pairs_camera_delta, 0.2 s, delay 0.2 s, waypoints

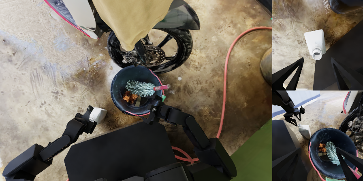R 40 85 790, -80 -20 57, 33 -93 14, 99. L -276 179 893, 6 3 100, 89 45 -6, 76. Camera 1155, -1 -15 -99

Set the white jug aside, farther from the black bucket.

R: position x=+0 y=+0 z=+0 rotation rx=+0.2 ry=+0.4 rz=+0.8 | L: position x=-3 y=+10 z=+36 rotation rx=-2.3 ry=-0.9 rz=-0.4 grip=-1
